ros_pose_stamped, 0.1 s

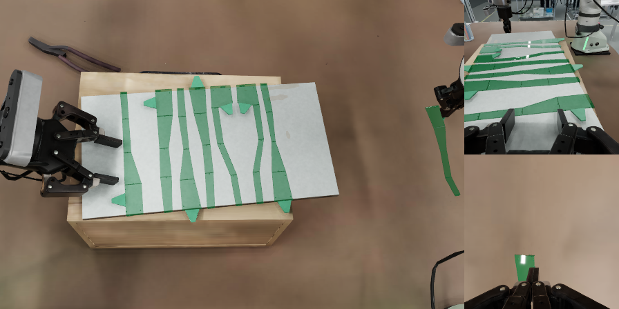R 453 -538 82, 0 0 -100, 9 -100 0, 2. L 268 111 229, -2 -86 -50, -100 2 0, 57. Camera 0 1 917, 38 -10 -92, -2 -100 10
right_pose: {position: {x: 0.4529, y: -0.5383, z: 0.0820}, orientation: {x: 0.999, y: 0.045, z: 0.000, w: 0.002}}
right_gripper: {position: 0.0022}
left_pose: {position: {x: 0.2681, y: 0.1113, z: 0.2291}, orientation: {x: 0.607, y: -0.619, z: 0.349, w: 0.356}}
left_gripper: {position: 0.0568}

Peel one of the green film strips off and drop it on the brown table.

right_pose: {position: {x: 0.4560, y: -0.5442, z: 0.0839}, orientation: {x: 0.999, y: 0.046, z: -0.003, w: 0.004}}
right_gripper: {position: 0.0000}
left_pose: {position: {x: 0.2658, y: 0.1178, z: 0.2174}, orientation: {x: 0.611, y: -0.625, z: 0.341, w: 0.347}}
left_gripper: {position: 0.0563}
